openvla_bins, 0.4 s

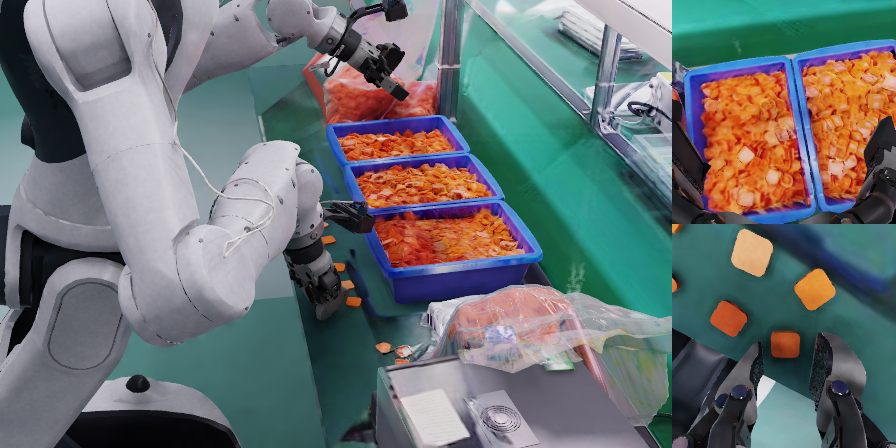R -18 120 1327, 23 72 65, 67 37 -64, 37. L 121 -252 1563, 82 47 34, 5 53 -85, 121. Camera 787, 0 -86 -51

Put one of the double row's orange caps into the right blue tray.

129 129 128 128 128 128 79 128 128 128 128 128 128 255
